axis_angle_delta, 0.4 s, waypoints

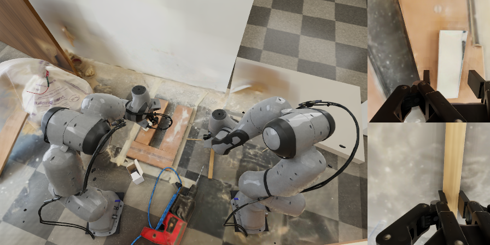R 340 -225 19, -4 -4 -100, 17 98 -5, 23. L 484 170 48, 1 -1 -100, 56 83 0, 59. Camera -118 -38 1192, 46 0 -89, -2 -100 0

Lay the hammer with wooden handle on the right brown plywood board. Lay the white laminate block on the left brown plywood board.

right position: -0.1 -0.2 2.2; rotation: 0.39 0.57 -0.72 0.1; gripper: 0.0
left position: -0.1 4.1 7.9; rotation: 0.64 0.77 -0.06 0.6; gripper: 5.9
